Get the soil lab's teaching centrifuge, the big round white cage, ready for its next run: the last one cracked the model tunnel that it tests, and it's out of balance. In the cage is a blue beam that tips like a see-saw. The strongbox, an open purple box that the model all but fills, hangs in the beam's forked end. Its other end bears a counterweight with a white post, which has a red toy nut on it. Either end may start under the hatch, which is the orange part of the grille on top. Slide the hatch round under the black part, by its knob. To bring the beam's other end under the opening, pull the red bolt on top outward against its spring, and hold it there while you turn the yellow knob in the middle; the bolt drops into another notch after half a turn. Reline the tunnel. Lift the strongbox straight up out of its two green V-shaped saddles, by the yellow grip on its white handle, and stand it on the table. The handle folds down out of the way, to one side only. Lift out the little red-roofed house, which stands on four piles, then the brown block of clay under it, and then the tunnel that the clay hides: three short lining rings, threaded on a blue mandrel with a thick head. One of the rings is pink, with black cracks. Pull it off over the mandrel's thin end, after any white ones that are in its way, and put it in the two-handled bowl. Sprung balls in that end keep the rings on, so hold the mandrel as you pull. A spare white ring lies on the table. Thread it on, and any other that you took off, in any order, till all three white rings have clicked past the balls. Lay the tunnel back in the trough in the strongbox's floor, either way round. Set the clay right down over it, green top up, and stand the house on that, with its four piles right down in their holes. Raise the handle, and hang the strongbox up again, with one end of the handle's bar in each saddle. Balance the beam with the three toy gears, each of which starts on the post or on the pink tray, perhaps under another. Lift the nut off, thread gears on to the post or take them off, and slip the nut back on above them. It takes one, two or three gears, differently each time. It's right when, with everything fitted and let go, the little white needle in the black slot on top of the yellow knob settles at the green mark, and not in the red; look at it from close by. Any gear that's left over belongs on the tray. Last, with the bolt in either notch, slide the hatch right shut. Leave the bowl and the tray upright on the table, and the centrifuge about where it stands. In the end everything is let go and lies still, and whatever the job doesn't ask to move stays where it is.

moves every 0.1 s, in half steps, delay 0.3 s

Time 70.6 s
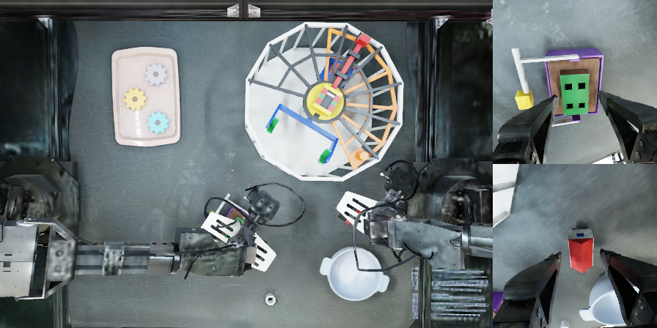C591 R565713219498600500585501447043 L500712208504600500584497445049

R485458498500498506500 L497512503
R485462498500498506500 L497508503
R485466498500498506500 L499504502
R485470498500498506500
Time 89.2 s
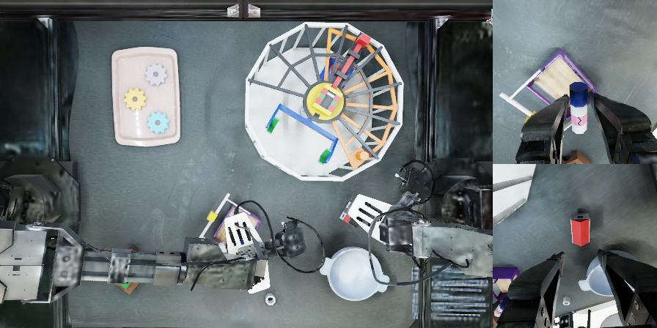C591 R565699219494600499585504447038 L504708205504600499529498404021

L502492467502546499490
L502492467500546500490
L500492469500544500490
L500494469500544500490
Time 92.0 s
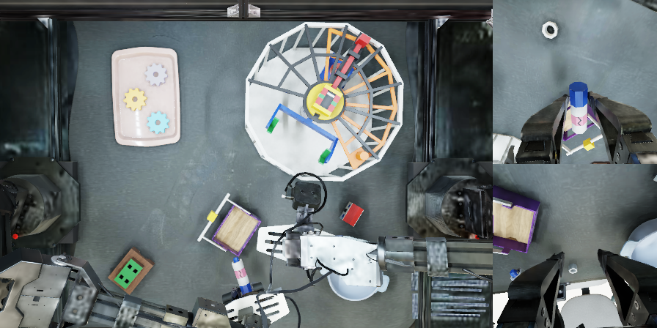C591 R528698205500599483599498487038 L505703182499600500405499469021

R450482474493484504500 L496496485498510501490
R448480474493484504500 L499496490
R448480474493484506500 L500496492
R457480476495486505500 L498496492
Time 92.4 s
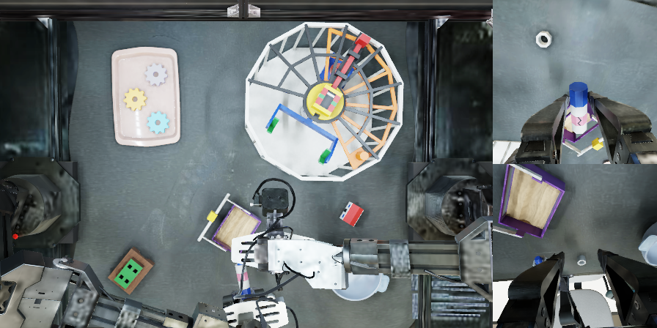C591 R517698201502598479600497499038 L505703180499600500402499482021

R464480480495488505500 L498496492
R470480481497490505500 L498496494
R475478484497492505500 L498496494
R479478485497492505500 L499496496
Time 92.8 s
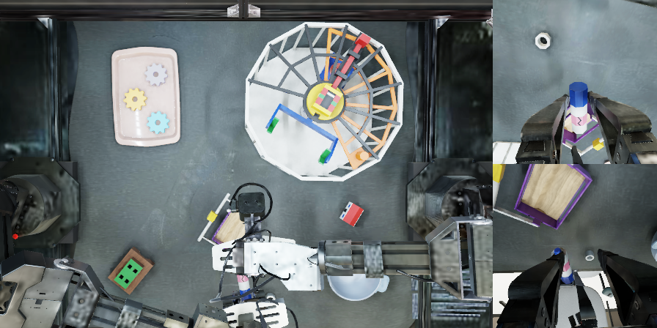C591 R510697198504597477600498508038 L505703180498600500402498483021

R480480487495492505500 L499496498
R479478485496492507500
R478476487496494509500
R482476488498496507500
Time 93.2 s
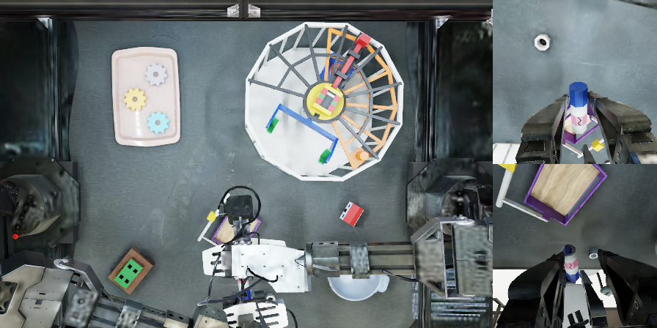C591 R506697197505597476599498512038 L505703180498600500401498483021

R487478491498496507500
R491478490498496507500
R496480491500498506500
R494480491
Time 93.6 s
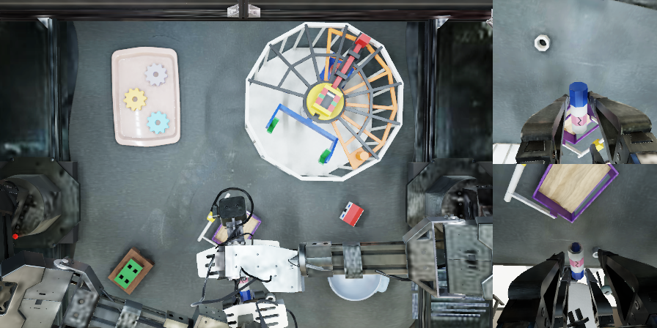C591 R504697196504597475599499514038 L505703179498600500401498483021

R496480491
R494478493
R495480497
R496484499
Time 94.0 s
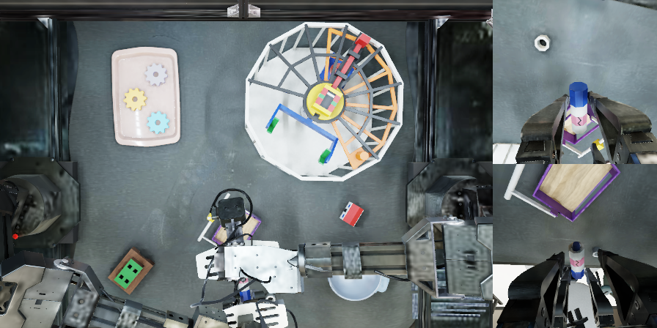C591 R504697195504597475599500515038 L505703179498600500401498483021

R498486499
R500490500
R499494498
hold
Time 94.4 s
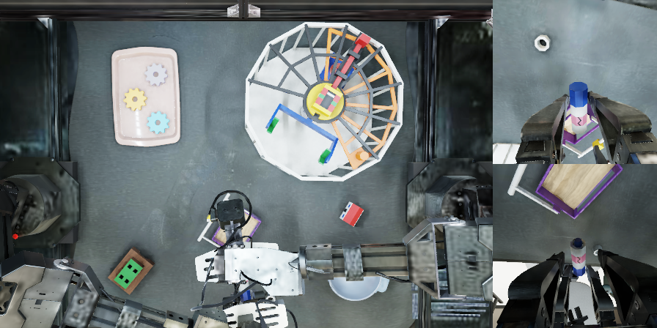C591 R503696195503597475599501516038 L505703179498600500401498483021

hold
hold
R501514496499498498500
R498522492
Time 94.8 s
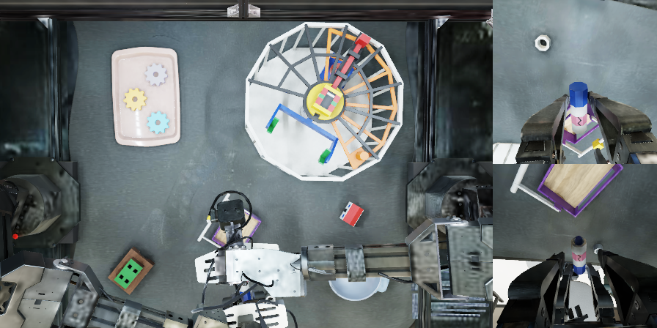C591 R503695195502597474599502516038 L505703179498600500401498483021

R499530488501496498500
R499536490501496496500
R502538491500496494500
R501538496500496494500
R503538495500496494500
R503540497502498493500
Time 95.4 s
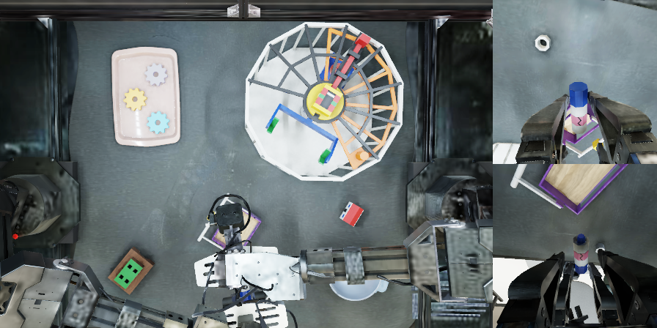C591 R503696193502597474599503517038 L505703179498600500401498483021

R503538495502498493500
R503532497500498494500
R502526499
R502522501
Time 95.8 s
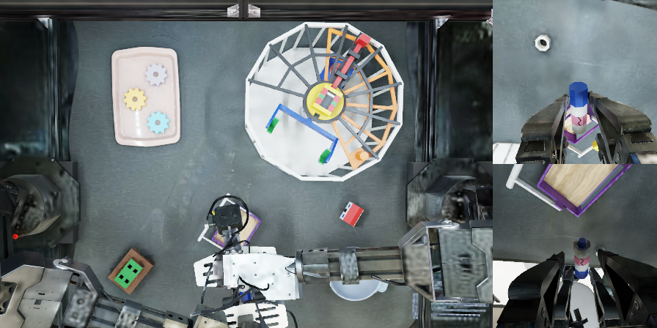C591 R502699192503597475598501518038 L505703179498600500401498483021

R503522503
R503522503
R502518501
R502510501
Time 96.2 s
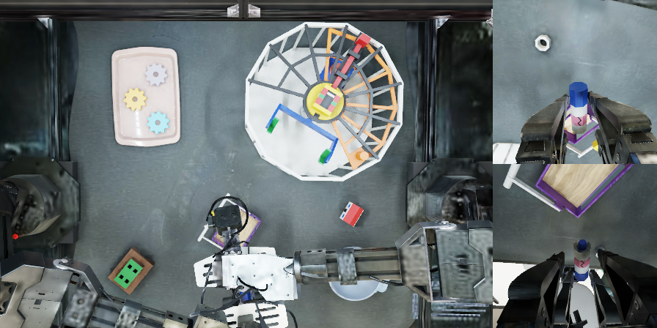C591 R502700192504597475598501518038 L505703179498600500401498483021

R502506501
R502504501
hold
R502504501
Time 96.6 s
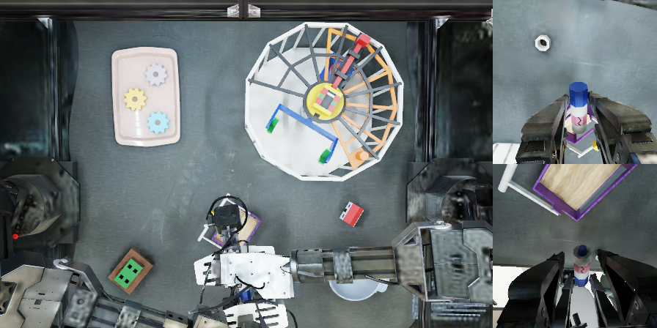C591 R503702192505597475598500518038 L505703179498600500401498483021

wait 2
R502500501500500500474
R502500501500500500474
R502500499500500500486
R500500500500500500491
R500500500500500500491
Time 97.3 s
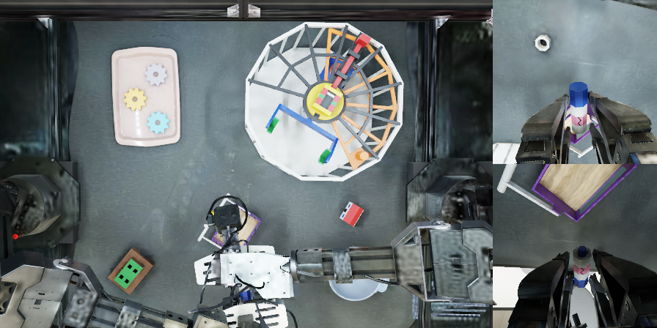C591 R503702192505597475598499519024 L505703179498600499401498483021

R501498502500500500491
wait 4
R498500509
R496500518
R493500535501502502490
R490500550
R484496566
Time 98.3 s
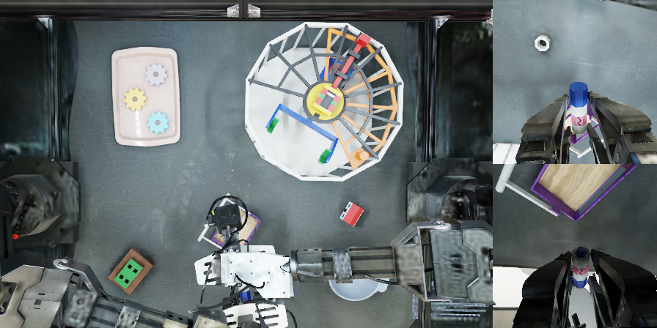C591 R503702192506597475598499519022 L505703179498600500401498483021

R480492575
R466482577
R457476571
R455472564500498500490
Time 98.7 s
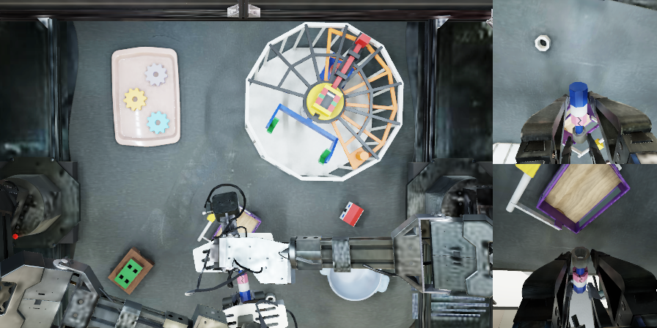C591 R502702200505597475598500519022 L505703179498600500401498483021

R453470564
R451468565
R449466565
R464476545
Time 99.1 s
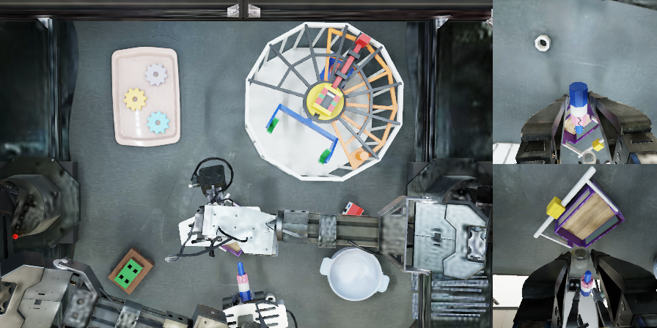C591 R495699212505597475598499519022 L505703179498600500401498483021

R466504544502502499490
R462528545
R465532542
R471542539
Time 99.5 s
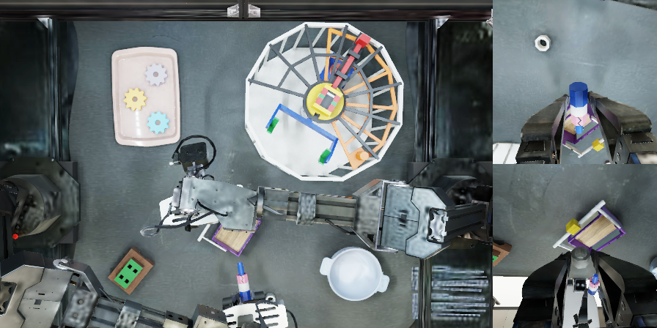C591 R488695221506597475598499519022 L505703179498600500401498483021

R474554536
R475562529
R481544522
R486536516
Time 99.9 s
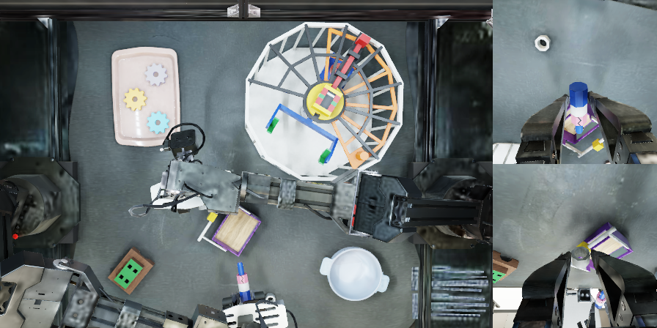C591 R483703227508597475598497519022 L505703179498600500401498483021

R487532514
R487532512
R490528511
R490520511
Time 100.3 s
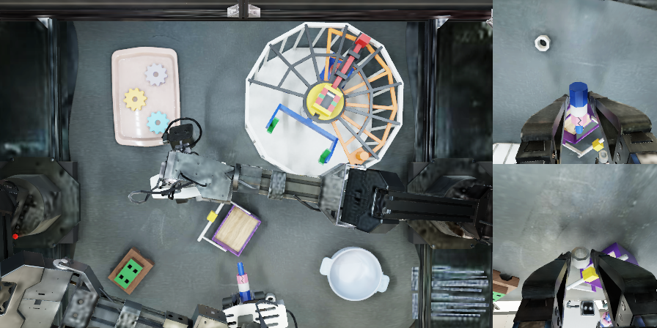C591 R481712230508597475598497519022 L505703179498600500401498483021

R492514508
R496512507
R495510505501500502490
R497512505
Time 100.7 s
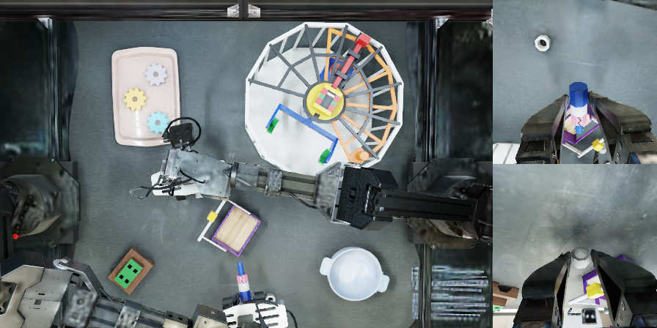C591 R480718231507597475598497519022 L505703179498600500401498483021

R500514506
R497508505
R500504506
R500500506
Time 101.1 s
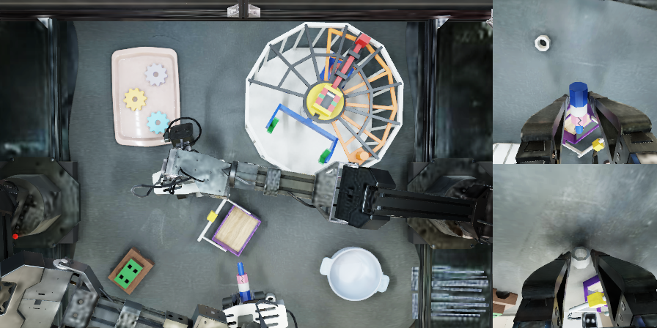C591 R480721231507597475598497519022 L505703179498600500401498483021

R500500506
R497496505
R497496505
R499498504
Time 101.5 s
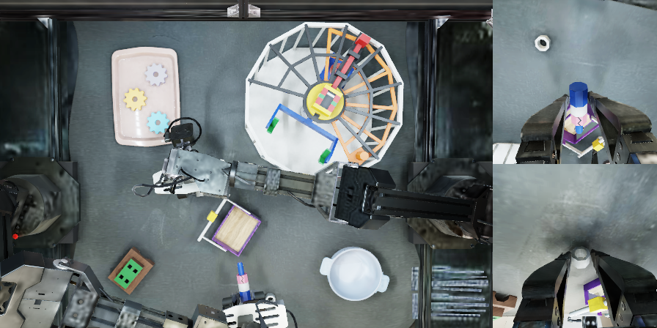C591 R480722231507597475598498519022 L505703179498600500401498483021

R499498504
R499496504
R499496504
R499496504500500500517
R499496504500500500517
R498498501500500500512
R499498496
R498498492
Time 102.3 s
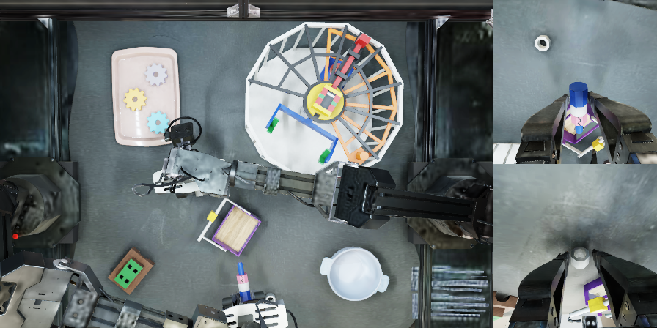C591 R479722232507597475598498519031 L505703179498600500401498483021

R498500494
R498500494
R499500496
R500502494
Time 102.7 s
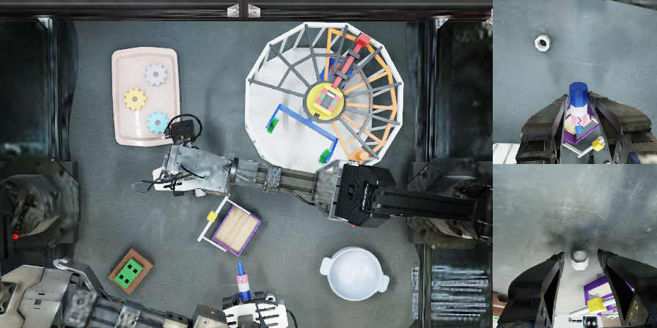C591 R479722233507597475598498518038 L505703179498600500401498483021

R501476496
R500450494501500502500
R501404487502502506500
R501362481501502510500
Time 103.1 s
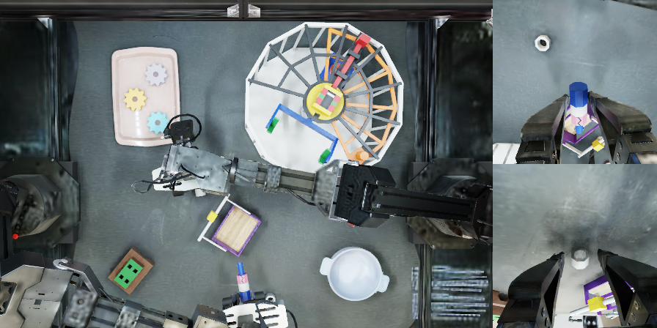C591 R479721233507597475598498519038 L505703179498600500401498483021

R513348462501500510500
R527358443498500507500
R537404428
R542442423
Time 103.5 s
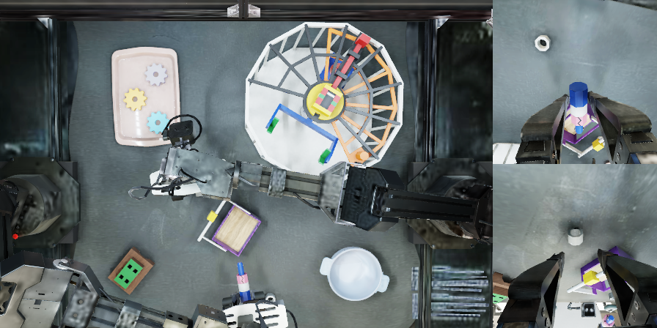C591 R481709231506597475598498518038 L505703179498600500401498483021

R544466422499500504500
R531476444
R531480446
R537486443499502504500
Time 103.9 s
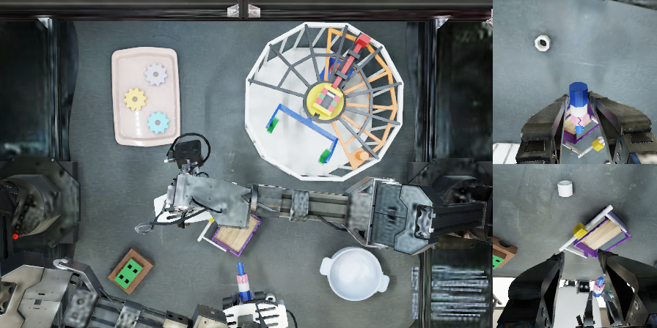C591 R487695220505597475598500519038 L505703179498600500401498483021

R541486429
R532486442
R531488444
R532490450
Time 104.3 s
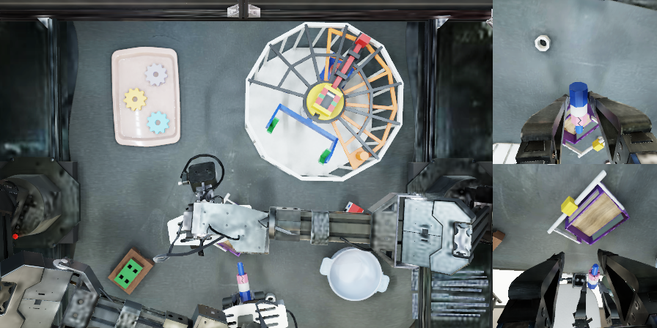C591 R492694210504597474598501518038 L505703179498600500401498483021

R532490450
R528490456499502502500
R524492465
R518492473
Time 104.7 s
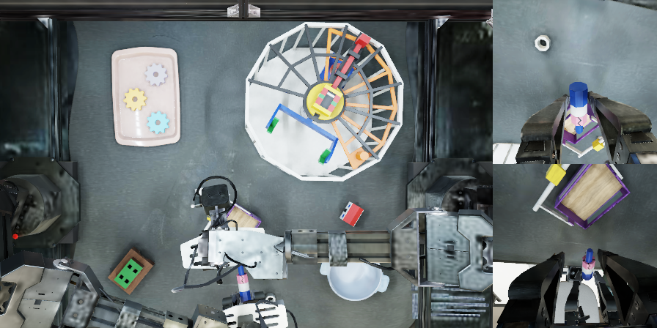C591 R498694201503597474598502518038 L505703179498600500401498483021

R515496478
R512500482
R511504485
R509504485
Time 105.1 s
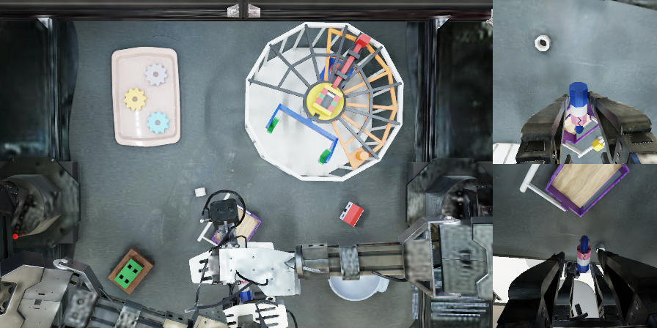C591 R501694195502597474598503518038 L505703179498600500401498483021

R511504485
R509502485
R508498490
R507494494
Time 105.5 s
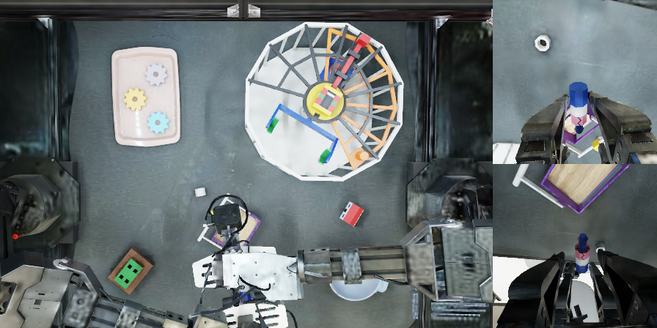C591 R502696193502597474598503518038 L505703179498600500401498483021

R505492497
R505492497
R505492497
R504494499
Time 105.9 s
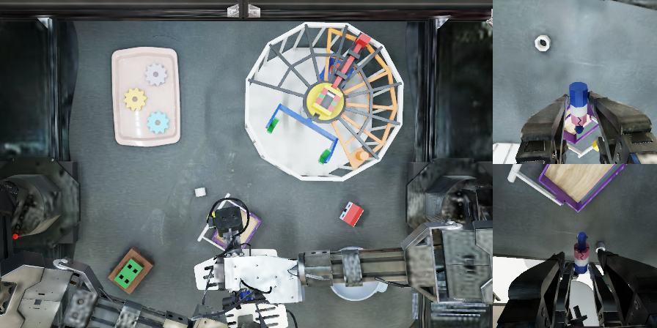C591 R503696191502597474598503518038 L505703179498600500401498483021

hold
hold
hold
hold
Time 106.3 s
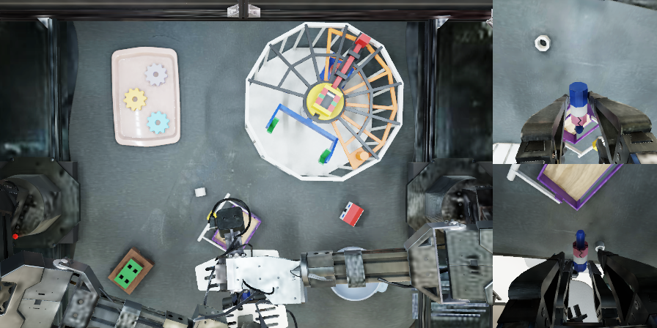C591 R503696191502597474598503517038 L505703179498600500401498483021

R500510494
R501520487499498498500
R502524483
R502528485501498496500
R503532489503498495500
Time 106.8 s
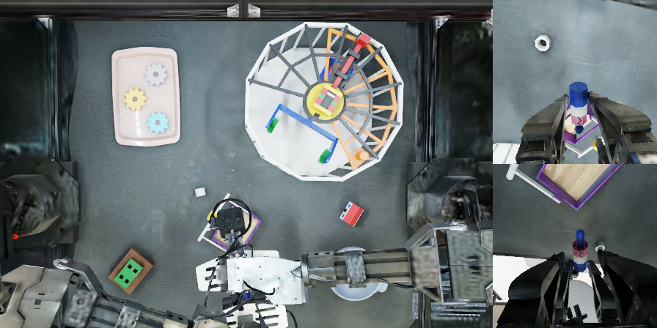C591 R503696191501596474598503517038 L505703179498600500401498483021

R503536495502498493500
R503538497502498493500
R502540499502500493500
R504538499502500493500
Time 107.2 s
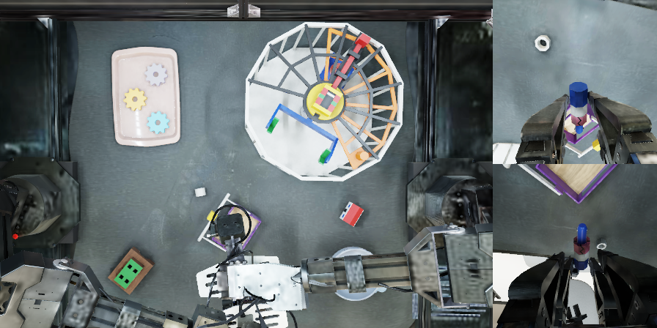C591 R503697188501596473598504518038 L505703179498600500401498483021

R504534499502500493500
R502526501
R502524501
R503522503
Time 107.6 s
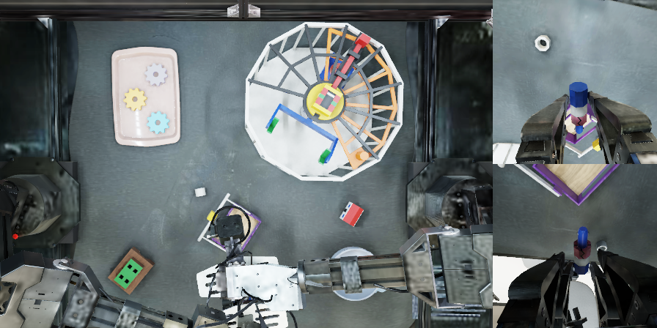C591 R503699187502597474598503518038 L505703179498600500401498483021

R503522503
R501516502
R501510502
hold
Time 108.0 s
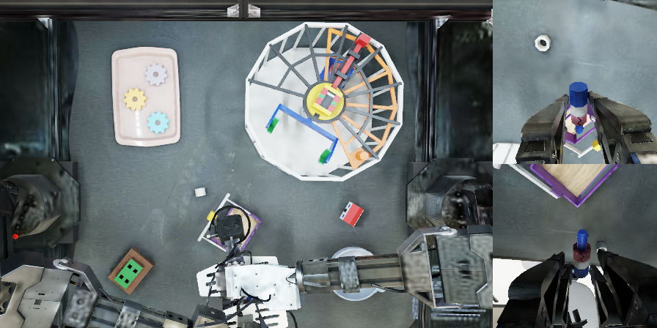C591 R504701187503597474598501518038 L505703179498600500401498483021

hold
hold
hold
hold
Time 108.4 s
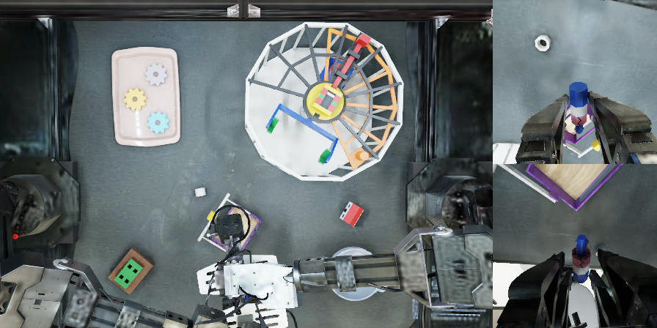C591 R504703187505597475598500518038 L505703179498600500401498483021

R500498500500500500474
R499498498500498500474
R499498498500500500485
R498498501500500500491
R498498501498500501491
R498498501498500501491
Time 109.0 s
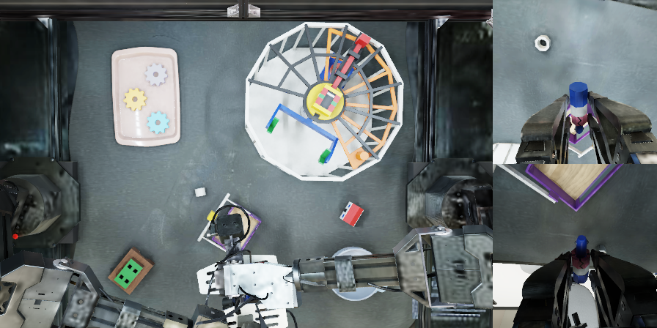C591 R504703187505597475598500519021 L505703179498600500401498483021

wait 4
R499500511
R497500519
R494498533
R491500544
R489500553501502502490
R488500559
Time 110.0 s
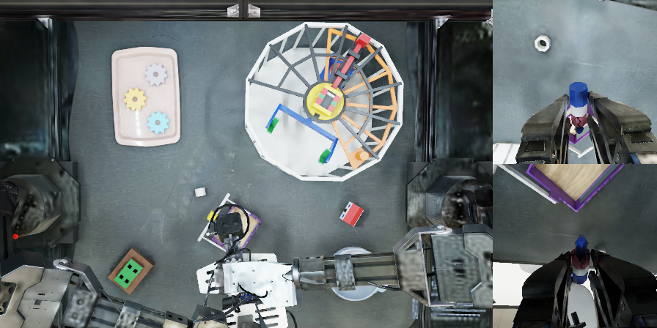C591 R504703188505597474598500519021 L505703179498600500401498483021

R484494566501502504490
R478488574
R512484546503498505490
R552486517505494505490
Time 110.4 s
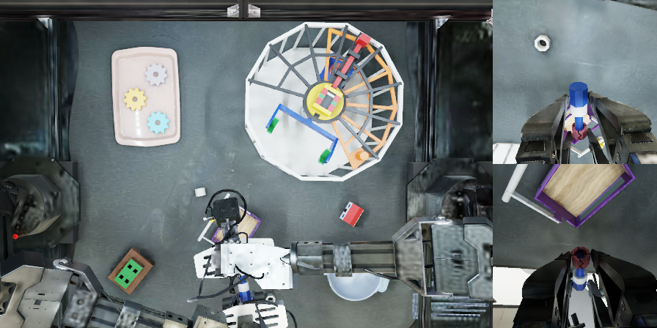C591 R502702196505596474598501520022 L505703179498600500401498483021

R577482492508490506490
R555480488505492505490
R557486481506490507490
R569490480506490507490
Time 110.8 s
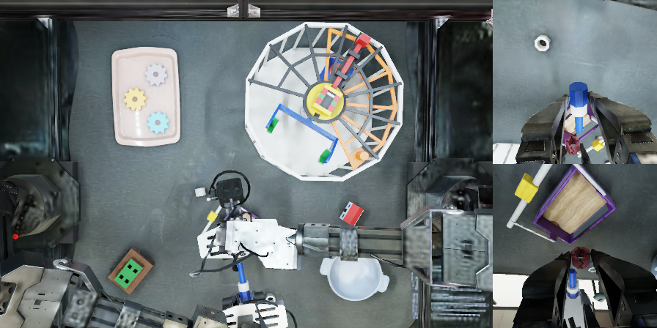C591 R505702204503597476598502520022 L505703179498600500401498483021

R580488475506488509490
R557492481506490507490
R559494482506490507490
R572498481508490506490
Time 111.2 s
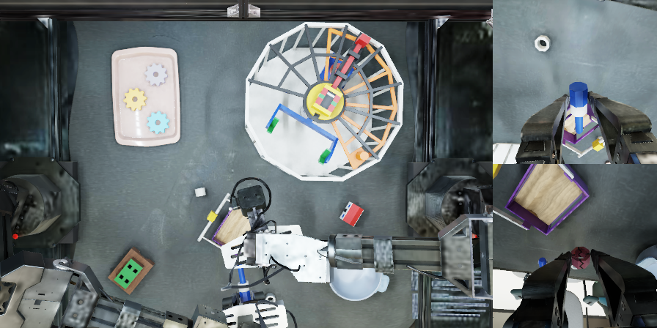C591 R516700201502598479597504525022 L505703179498600500401498483021

R583496476508488506490
R559496480505490505490
R560498484505492505490
R571502486505492505490
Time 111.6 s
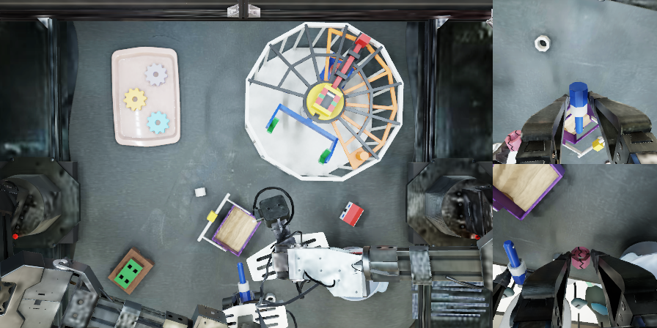C591 R527700198499598482595507531022 L505703179498600500401498483021

R583500476508488506490
R559500482505492505490
R561502482505492505490
R571504486507492504490
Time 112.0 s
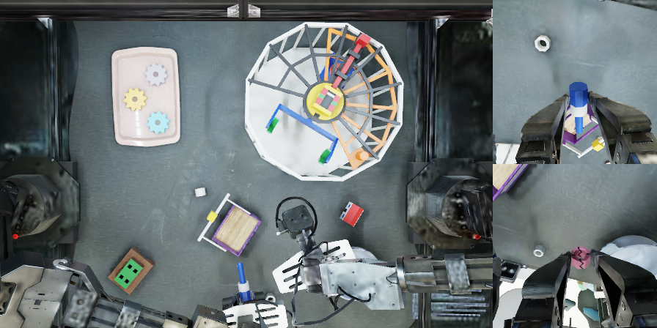C591 R538699195497599485593509537022 L505703179498600500401498483021

R583504478508488506490
R560506484505490503490
R555506488505492503490
R558508491507494502490
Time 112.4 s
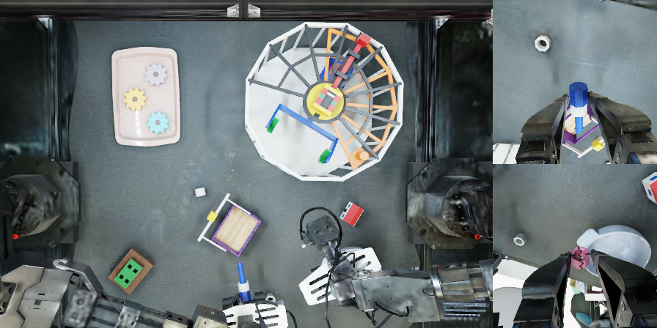C591 R547699192494599488591510541022 L505703179498600500401498483021

R561508486507492502490
R551508489507492502490
R542508493507494502490
R532508498504494501490
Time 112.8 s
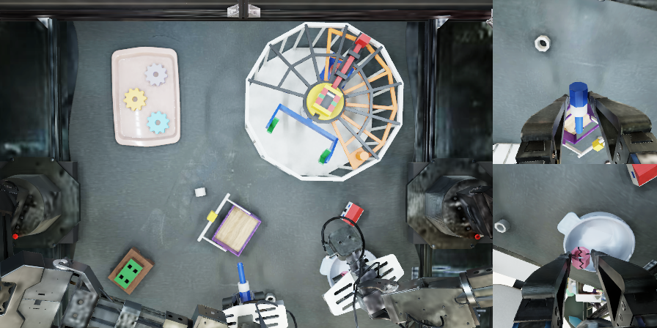C591 R558698189492599490588512546022 L505703179498600500401498483021

R525516500
R517522502
R515526500
R515526500505498497490
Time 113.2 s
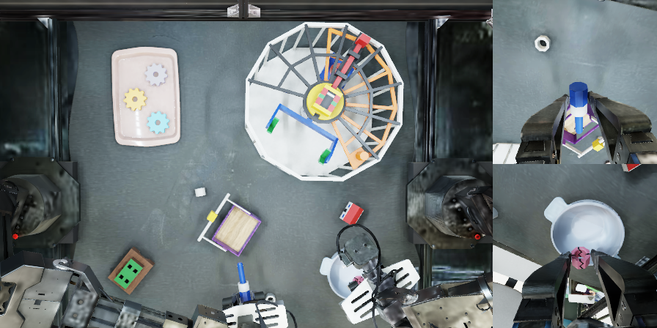C591 R564698187490599492586513549022 L505703179498600500401498483021

R515528500505498497490
R515528502505498497490
R514524505505500497490
R512520505505500497490
